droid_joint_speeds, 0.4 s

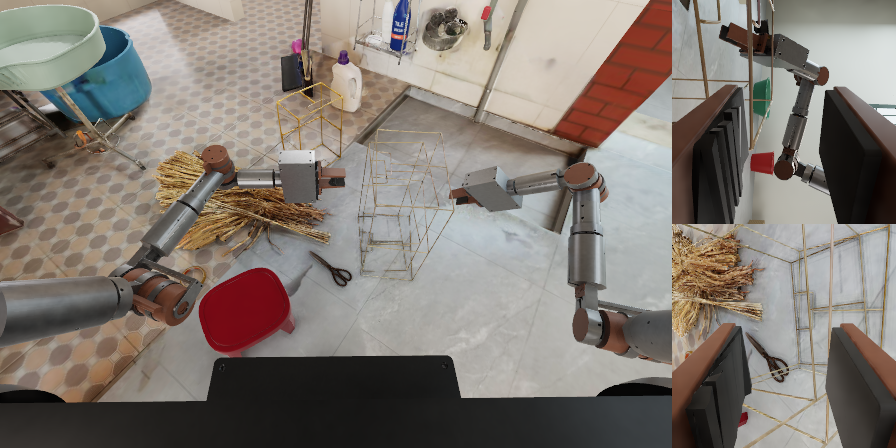R joints -79 72 119 -85 54 89 1, 691 -362 353, 38 58 -72, -8 -75 -65, 29. L joints -120 -100 96 -61 -84 66 -3, 661 -18 469, 4 -100 -3, 0 -3 100, 26. Torso joints 70. Base. Camera 155 -2 1011, 56 -1 -83, -1 -100 0

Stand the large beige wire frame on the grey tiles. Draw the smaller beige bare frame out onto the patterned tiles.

[0.00, 0.00, 0.00, 0.00, 0.00, 0.00, 0.00, 0.60, 0.00, 0.00, 0.00, 0.00, 0.00, 0.00, 0.00, 0.64, -0.071, 0.000, 0.000, 0.000]
